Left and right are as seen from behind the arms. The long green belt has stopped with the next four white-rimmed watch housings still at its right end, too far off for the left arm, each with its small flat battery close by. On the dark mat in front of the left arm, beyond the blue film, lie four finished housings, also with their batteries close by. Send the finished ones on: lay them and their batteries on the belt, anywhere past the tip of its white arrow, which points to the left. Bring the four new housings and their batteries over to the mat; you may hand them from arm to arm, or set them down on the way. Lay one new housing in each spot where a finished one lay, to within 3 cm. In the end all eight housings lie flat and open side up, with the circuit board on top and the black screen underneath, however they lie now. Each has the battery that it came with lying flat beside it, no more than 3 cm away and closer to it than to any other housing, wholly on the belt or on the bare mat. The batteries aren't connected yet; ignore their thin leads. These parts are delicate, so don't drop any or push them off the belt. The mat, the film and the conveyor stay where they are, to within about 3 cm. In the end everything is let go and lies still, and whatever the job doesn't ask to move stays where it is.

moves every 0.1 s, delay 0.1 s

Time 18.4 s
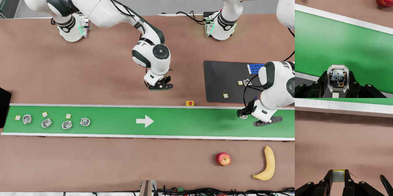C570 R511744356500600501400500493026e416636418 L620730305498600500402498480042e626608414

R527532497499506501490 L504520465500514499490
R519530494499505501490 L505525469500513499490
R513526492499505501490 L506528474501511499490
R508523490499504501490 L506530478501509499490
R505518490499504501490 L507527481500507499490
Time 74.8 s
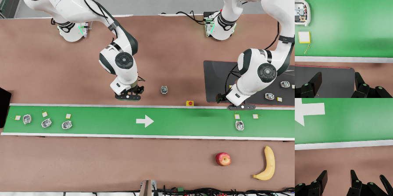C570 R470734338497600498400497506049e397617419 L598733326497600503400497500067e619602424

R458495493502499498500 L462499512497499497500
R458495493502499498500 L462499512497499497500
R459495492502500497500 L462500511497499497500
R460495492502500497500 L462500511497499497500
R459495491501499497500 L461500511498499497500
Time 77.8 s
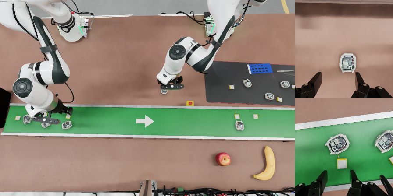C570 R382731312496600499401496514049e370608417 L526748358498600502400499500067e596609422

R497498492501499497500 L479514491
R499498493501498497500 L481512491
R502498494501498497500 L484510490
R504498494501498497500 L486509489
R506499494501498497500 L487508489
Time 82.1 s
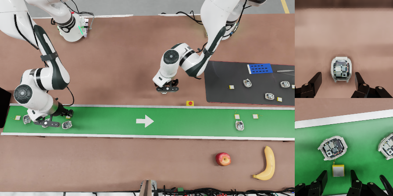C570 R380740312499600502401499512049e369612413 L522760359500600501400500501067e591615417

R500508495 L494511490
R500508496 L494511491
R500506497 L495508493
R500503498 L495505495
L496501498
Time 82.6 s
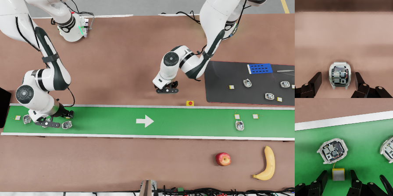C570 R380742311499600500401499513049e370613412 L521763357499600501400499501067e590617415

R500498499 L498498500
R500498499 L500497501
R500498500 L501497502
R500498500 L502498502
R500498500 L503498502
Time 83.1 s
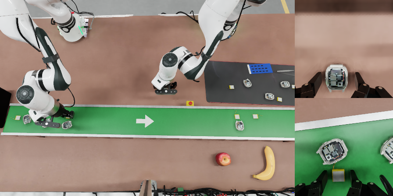C570 R380742310499600500401499513049e370613411 L520763356499600500400499502067e589618415

R500498500 L503498501
R500498500 L503497502
R500498500 L502497502
R499498500 L502497502
R499498500 L502497502
R499499500 L502497502
R499499501 L502498502
R499499501501500500460 L502498503500500499460
R499499501501500500460 L502499503500500499460
R499499501501500500460 L502499503500500500460
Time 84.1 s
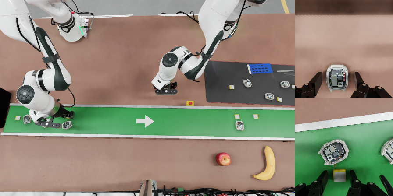C570 R381742310499600500401499513040e370613412 L520763356499600500400499502056e589618415

R498500502501500500468 L501500502500500500460
R498500502501500500476 L501500501500500500460
R498500502501500500476 L501500500500500500460
R498500501501500500476 L500500500500499500460
hold
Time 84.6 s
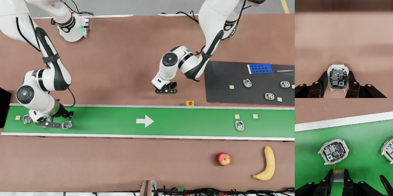C570 R381742310499600500401499513024e370613412 L521763357499600500400499502042e590618415

hold
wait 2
R500493500 L499493500
R500486500 L499486500
R505476502 L503475500
R510468503 L507466500
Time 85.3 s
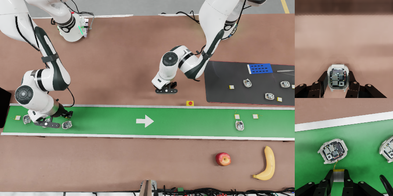C570 R380740310499600501401499513024e370612412 L521761356499600500400499502042e590617416

R524472508 L517467501
R537479513499499500490 L526471501
R541488514 L528479501
R544497517500498501490 L532486501
R544501519 L532490501
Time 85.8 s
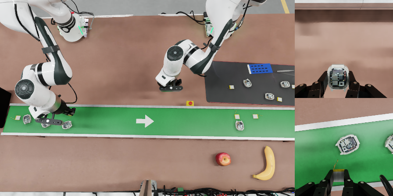C570 R389731312500600500401500512024e371609417 L527750354501600498400501501042e595610421

R541503519 L530493501
R542502520 L530494500
R543502520500499500490 L530494500
R541501519 L528494499
R542501519499498500490 L529494498501500503490
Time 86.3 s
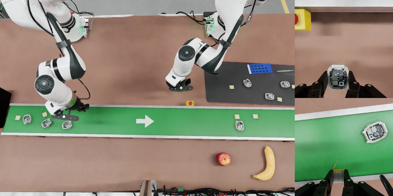C570 R406731317499600501401499511024e376609418 L540748354502600500400502501042e601606424

R543501519 L530495497500500503490
R541502518 L528496496500500503490
R542502519 L529497496500501503490
R543502518499499501490 L530497496500501503490
R541502516 L528497496500501503490
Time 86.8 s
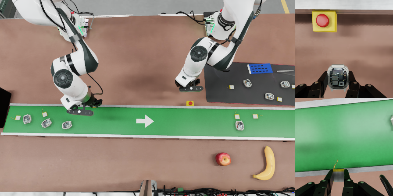C570 R422731323499600501400499509024e380609419 L552747353502600500400502500042e606603426

R544503516499499500490 L529497496500500503490
R545503515 L530498495500500503490
R544504512499499500490 L528498495499500503490
R546504511 L529498495499501503490
R548506510499498500490 L529498495499501503490
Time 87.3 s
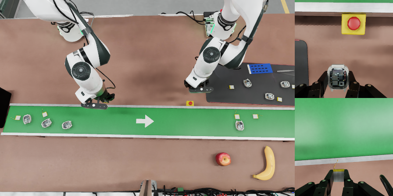C570 R437731329499600501400499508024e384609421 L564747352502600500400502500042e610601428

R546507509 L528498495500501503490
R547508509 L529497494
R548508509 L530497493
R547508509 L528498493
R548508510500499501490 L529498494
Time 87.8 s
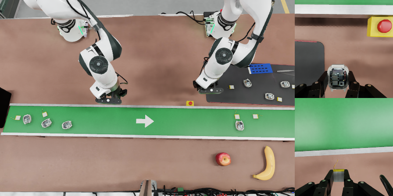C570 R453731335499600500400499507024e389611421 L577746350501600501400501500042e613600430

R550508510 L529498494
R548508509500498500490 L528498494
R549508509 L529498493
R550508510 L530498493
R547508509 L528498493
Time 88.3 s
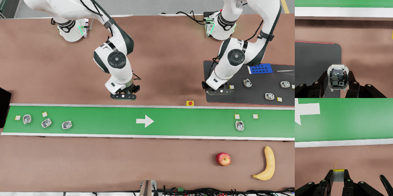C570 R469731340499600500400499505024e396615420 L589747349501600501400501500042e616599431

R549509510500499500490 L529498493
R551510510 L530498493498500502490
R549510510 L529498493
R550513510500499500490 L530499493
R551516510 L531500492
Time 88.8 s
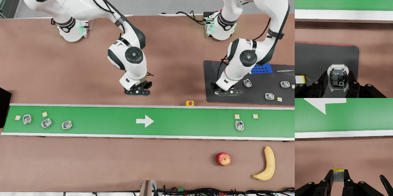C570 R485731345499600500400499504024e403620420 L601747348501600501400501499042e619598431

R548518509 L529500492
R549523509500499500490 L530501492
R549526509 L531502492
R546527508 L529503492
R545532508500499500490 L530505492
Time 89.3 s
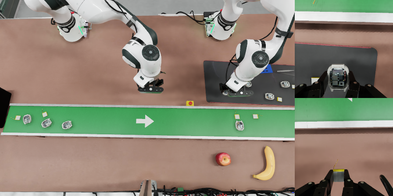C570 R500736349499600500400499502024e411629419 L613747346501600501400501499042e622598431

R544535508 L530507491
R541535507 L528509491
R538538506500499499490 L529516490
R534538504 L527521489
R529536503499499499490 L523525489499500502490
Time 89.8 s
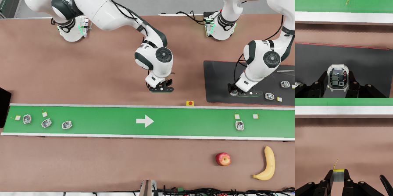C570 R513746353498600501400498501024e419641418 L624748346501600500400501499042e625598430

R521533501 L515529489
R515529500 L508530490
R511525500 L503529490
R509520499499500499490 L502525489
R510517501 L501521491
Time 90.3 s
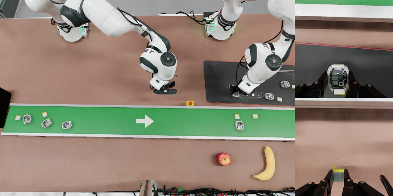C570 R517756354498600501400498500024e423650417 L629755346501600500400501499042e626601425

R510516503 L501517492
R511515505 L501516493
R511514505 L501514494
R511514505 L501514496
R511514505 L501514498
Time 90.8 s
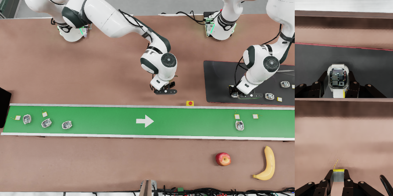C570 R517758356497600502400497499024e424652417 L629758347501600501400501499042e626602423

R510512503 L501513497
R509511502 L501511496
R508510500 L501510494
R507509500 L501509493
R507509500 L501509492
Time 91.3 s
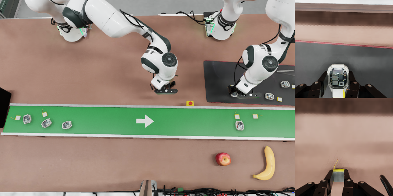C570 R518759357497600501400497499024e424652417 L629760348501600501400501499042e626602422

R507509500 L501509493
R506509501 L501508493
R504507501 L500506494
R502503501 L499503494
L497501494
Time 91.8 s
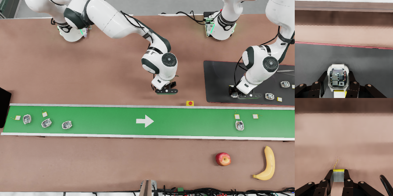C570 R520762357499600500400499500024e425654417 L630762347500600500400500499042e626603421

R500498499 L498499496
R500498499 L499499498
R500498499
R500498500
L500499502
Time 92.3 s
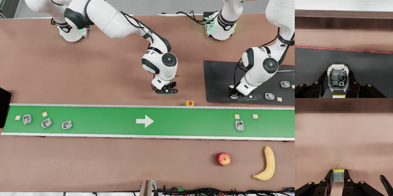C570 R520762357499600500400499500024e425654417 L629762346499600499400499499042e627604420

L500499502
L500499502
L500499502
L500499502
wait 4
R499499500501500501514 L500499500500500500517
R499499500501500501514 L500499500500500500517
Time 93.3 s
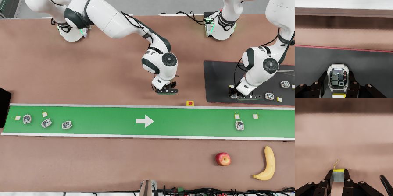C570 R520762356499600499400499500024e425654417 L629762346499600500400499499042e627604420

R499500501501500501514 L500499500500500500517
R499501501501500500508 L500499500500500500510
hold
hold
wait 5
R500494501 L500492500
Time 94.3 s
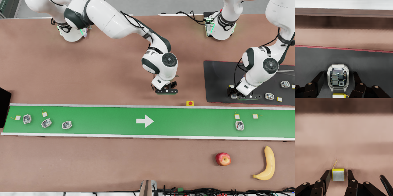C570 R520761356499600500400499500038e425654417 L629762346499600500400499499058e627604420

R501486500 L500485500
R501475500 L504474504500497500500
R500464500 L508466507500495500500
R499457501 L520468516500491500509
R498454501 L530474525499488500509
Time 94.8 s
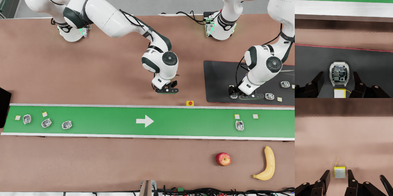C570 R520757356499600500400499500038e424652418 L630756346499600501400499498059e627602424

R498465502 L527484526499489499508
R497479503 L530492532499488499500
R497491503 L530496533500488499500
R497498504 L524497527499490499500
R496499503 L525498525499490499500
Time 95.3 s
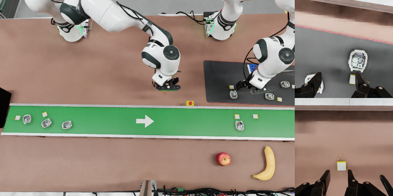C570 R521747356499600500400499500038e423647418 L641751353499600501401499486067e629598432

R497498503 L523497523498490499500
R498497503 L522498521498490499500
R498496502 L519498519498491499500
R498496501 L516498516498492499500
R498497500 L513498514497494499500
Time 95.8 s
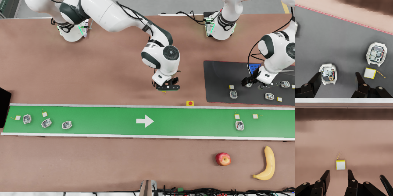C570 R520747357499600501400499500038e423647418 L649751360499600502403499476067e631597435

L511498511497495499500
L510498511497495499500
L509497510497496499500
R501502499 L509497510497496499500
R501501499 L509497510498496499500
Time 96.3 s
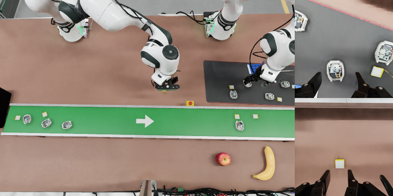C570 R519746357499600501400499500038e422646419 L653751363499600502404499472067e632596437

R502501499 L507498509498497499500
R502501499 L505498507498497499500
R502501498 L503498505498498499500
R502501498 L502498505498498499500
R502501499 L502498504498498499500
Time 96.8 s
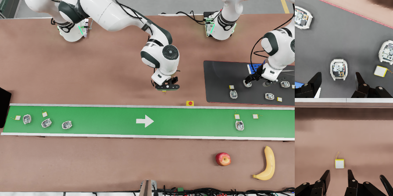C570 R519746357499600501400499500038e422646419 L655751364499600502404499471067e632596438

R502501499 L502498504498498499500
R502501499 L501498504
R502501499 L500498503
L499498502
hold
hold
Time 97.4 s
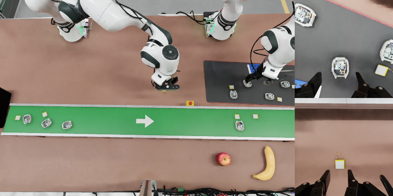C570 R520746357499600501400499500038e422646419 L655750365499600500405499469067e632595439

hold
L500501498
L501502499
L501501499
L502501499
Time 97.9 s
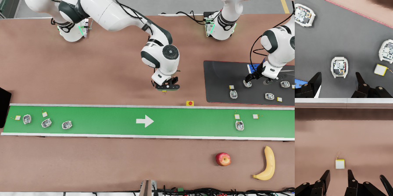C570 R520747357499600500400499499038e422646419 L655750365499600500405499469067e632595440

L502502499
L501502499
L501502499
L501501499
L501508499
L500516499500499500500
L500522499
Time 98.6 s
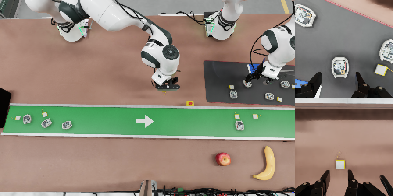C570 R520747357499600500400499500038e423646419 L655750365500600500405499469067e632595439

L500526501500498501500
L499526501
L498521501
L497517500
L496515498
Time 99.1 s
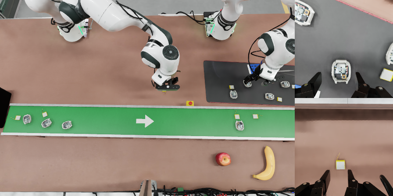C570 R520747356499600500400499500038e423646419 L656756366501600500405500468067e633597434

L496514498
L496514497
L496515497
L496515497
L496513497
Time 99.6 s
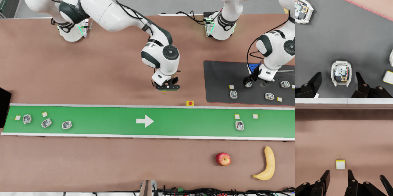C570 R520747356499600500400499500038e423646419 L656759366501600499406500467067e633598431

L496510497
L497508496
L497506496
L497506495
L497506496
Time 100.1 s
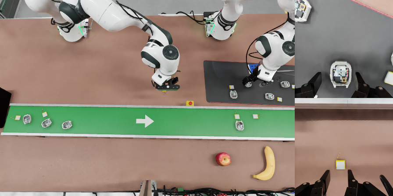C570 R520747356499600500400499500038e423646419 L656761366500600500406500467067e633599430

L498506496
L500505497
L502503498
L503501499
hold
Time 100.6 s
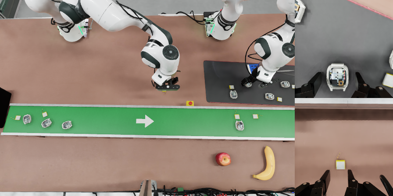C570 R520747356499600500400499500038e423646419 L655762365499600500405499468067e633600428

hold
L499498501
L498498501
L498498501
L499498501
L499498501
L499498501
L499498501
L499498501500499500460
L499498501500499500460
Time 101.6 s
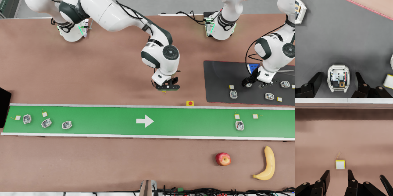C570 R520747357499600500400499500038e423646419 L655762365499600500405499467066e633600427

L499499501500499500460
L499499501500499500460
L499499501500500500460
L499499501500500500460
L499499501500500500460
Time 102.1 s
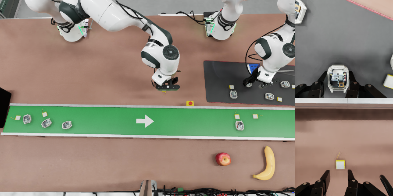C570 R520747357499600500400499500038e423646419 L655762365499600500406499467042e633600428

L499499501
L499499501
L499499501
L499499501
L499492501
L499485501
L499473498
L499464496501502500490
L499458482501504499490
L499456469501506498490
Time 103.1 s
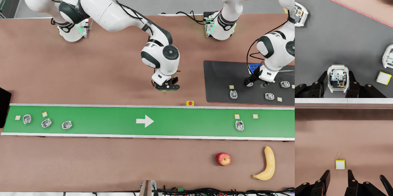C570 R520747357499600500400499500038e423646419 L654756363498600499405497467042e632598432

L500461459501507498490
L501469454501507498490
L503478457501506498490
L504483456502506497490
L504487455502507497490
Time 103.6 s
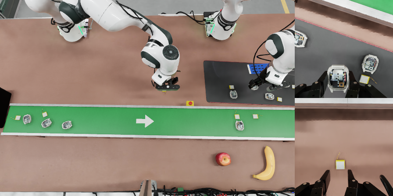C570 R520747357499600500400499500038e423646419 L651741350497600497404496473042e631596438

L504490454503507497490
L504495451503507497490
L504498448503507497490
L505502449503507497490
L505504446504507497490
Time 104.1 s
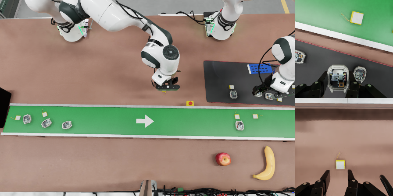C570 R520747357499600500400499500038e423646419 L648733336497600497402496478042e630597434

L506506445504508497490
L506507446503508497490
L506509444503508497490
L506510443503508497490
L506511445503508497490
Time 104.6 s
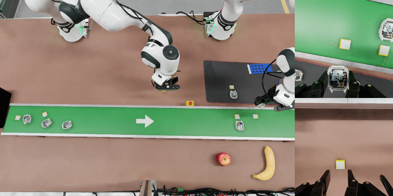C570 R520747357499600500400499500038e423646419 L646729320496600497401496484042e630602424

L506513444503508497490
L505514443503508497490
L506515445503507497490
L506520445503508497490
L507525449502508497490
